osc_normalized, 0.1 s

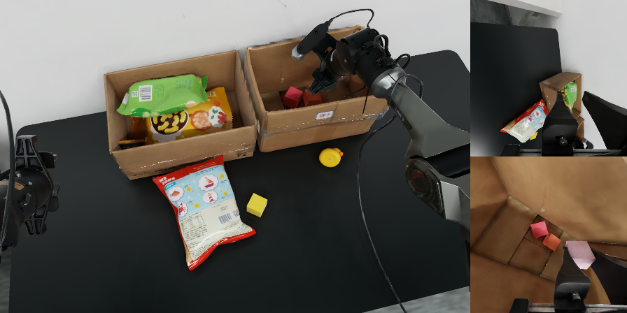R 600 -229 122, 46 -8 -88, 49 -81 33, 34. L 379 328 261, 66 2 -75, 75 -15 65, 39. Camera 90 75 800, 44 -8 -89, -17 -99 0

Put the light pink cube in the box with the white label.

[0.002, -0.036, -0.072, -0.110, 0.044, 0.175, 0.46, 0.000, 0.000, 0.000, 0.000, 0.000, 0.000, 0.19]
